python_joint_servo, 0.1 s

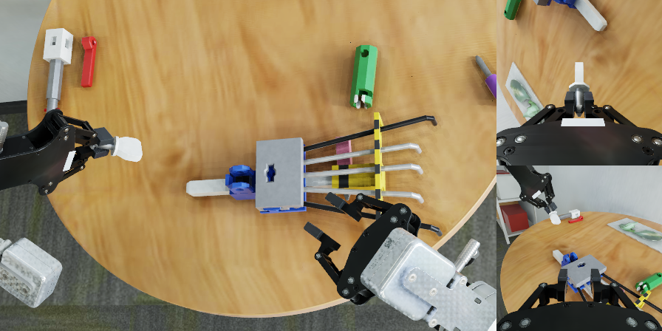R joints 24 52 -58 -91 40 -13 17, 441 -87 113, 54 80 -26, 83 -55 6, 24. L joints -71 53 96 -88 15 -7 -30, 517 162 101, 45 -43 -78, -56 55 -62, 9. Camera 309 -208 715, 28 31 -91, 10 -95 -29
right.servo_j([0.418, 0.910, -1.014, -1.594, 0.693, -0.220, 0.291])
right.gripper.move(0.024)
left.servo_j([-1.234, 0.916, 1.671, -1.539, 0.269, -0.127, -0.524])
left.gripper.move(0.009)

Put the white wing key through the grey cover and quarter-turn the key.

right.servo_j([0.475, 0.859, -1.016, -1.434, 0.684, -0.367, 0.488])
right.gripper.move(0.023)
left.servo_j([-1.194, 0.925, 1.641, -1.500, 0.162, -0.213, -0.460])
left.gripper.move(0.000)
